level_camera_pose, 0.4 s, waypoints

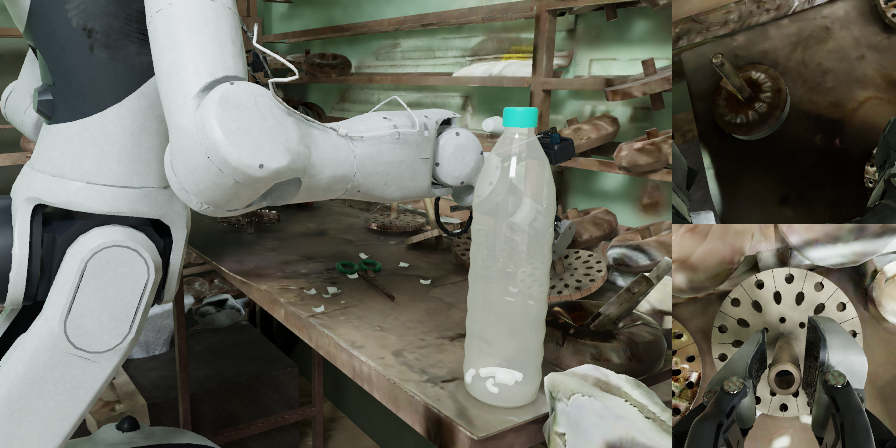R 326 230 862, 78 55 29, 33 2 -94, 23. L -155 105 1415, 79 58 19, 24 0 -97, 120. Camera 313, 0 23 97, 100 0 0
R582558466578555529533502406023 L461526604579558519524500403120

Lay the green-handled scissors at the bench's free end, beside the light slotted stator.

R581558466578556529534501406060
